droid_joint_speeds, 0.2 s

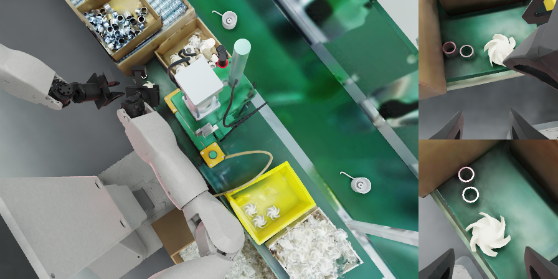R joints -50 -8 96 94 -88 -38 -47, 381 285 63, 31 43 -85, 82 -58 0, 62. L joints 17 90 -82 -129 73 -9 -36, 302 341 74, 67 -12 -73, -17 -99 0, 41. Camera 397 -85 1117, 6 9 -99, 82 -58 -1

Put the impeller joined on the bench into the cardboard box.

[0.00, -0.67, 0.07, 0.87, 0.21, 0.24, 0.00, 0.31, 0.02, -0.02, 0.02, 0.00, 0.02, 0.04, -0.03, 0.52]
